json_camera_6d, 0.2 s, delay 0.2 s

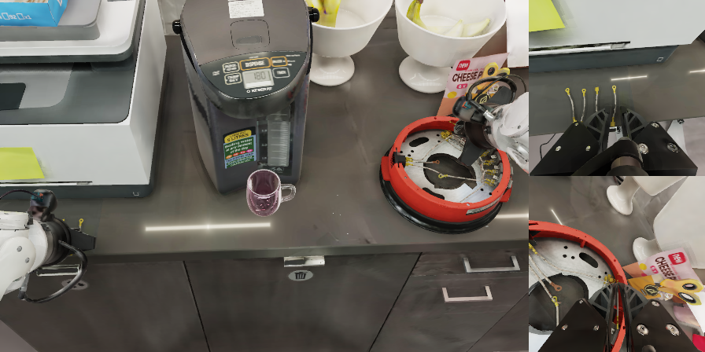R 372 -97 1019, -11 -11 99, 49 -87 -4, 0. L -342 111 941, 3 5 100, 100 4 -3, 13. Camera 869, 0 -57 -82
{"right": {"position": [0.372, -0.097, 1.019], "rotation": [-0.865, -0.477, -0.154, 0.488, -0.872, -0.044], "gripper": 0.000}, "left": {"position": [-0.342, 0.111, 0.941], "rotation": [0.043, -0.998, 0.044, 0.999, 0.042, -0.034], "gripper": 0.013}}

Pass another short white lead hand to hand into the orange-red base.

{"right": {"position": [0.374, -0.092, 1.030], "rotation": [-0.865, -0.477, -0.156, 0.488, -0.872, -0.045], "gripper": 0.000}, "left": {"position": [-0.343, 0.116, 0.952], "rotation": [0.057, -0.997, 0.045, 0.998, 0.055, -0.043], "gripper": 0.013}}
